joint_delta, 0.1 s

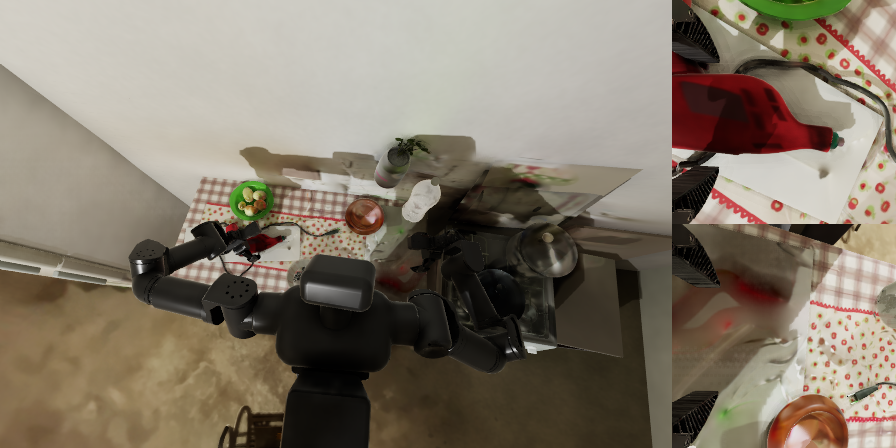R joints 24 -53 -6 -125 19 20 81, 274 -296 156, -2 34 -94, 100 4 0, 105. L joints -59 80 -106 -103 43 25 -15, 288 394 30, 15 -22 -96, -83 -55 -1, 105. Camera -3 5 1350, 31 2 -95, 8 -100 1

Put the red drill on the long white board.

L500502499499500501499500
